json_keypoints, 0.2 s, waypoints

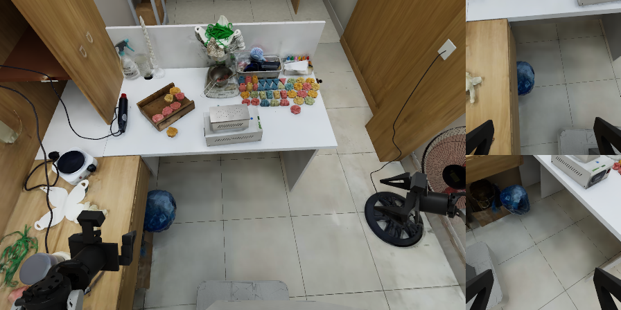R 396 -385 291, 39 73 -57, 88 -47 1, 89. L 273 354 334, 66 -3 -75, -5 -100 0, 89. Base. Head 0 60. Camera 160 59 942, 50 0 -87, 0 -100 0
{"right": {"points": [348.9, -472.3, 359.1, 347.5, -359.4, 291.0, 444.0, -410.7, 291.6]}, "left": {"points": [193.5, 358.0, 423.6, 270.2, 299.8, 333.6, 275.4, 409.1, 333.8]}, "base": [0.0, 0.0, 0.000], "head": [0.000, 1.053]}

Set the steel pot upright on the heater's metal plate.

{"right": {"points": [349.7, -471.8, 359.5, 348.1, -359.1, 291.1, 444.7, -410.2, 291.9]}, "left": {"points": [193.6, 357.0, 423.8, 270.6, 299.8, 333.2, 275.2, 409.1, 334.3]}, "base": [10.0, 0.7, -0.004]}
